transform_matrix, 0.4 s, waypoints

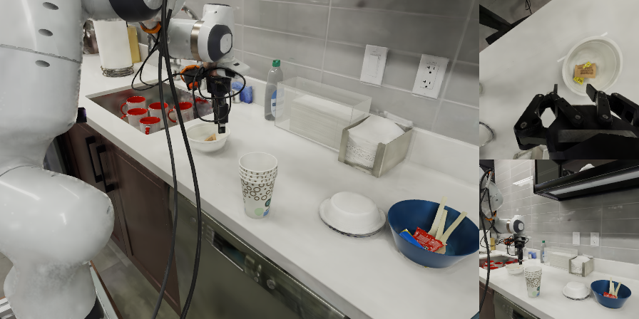R 546 362 95, 0 1 -100, 39 92 1, 66. Camera 13 -455 539, 52 69 -50, 80 -60 0
matrix: -0.921 0.389 0.000 0.546 0.389 0.921 0.013 0.362 0.005 0.012 -1.000 0.095; gripper: 0.066

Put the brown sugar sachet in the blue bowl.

matrix: -0.882 0.470 -0.020 0.540 0.470 0.882 -0.030 0.425 0.003 -0.035 -0.999 0.074
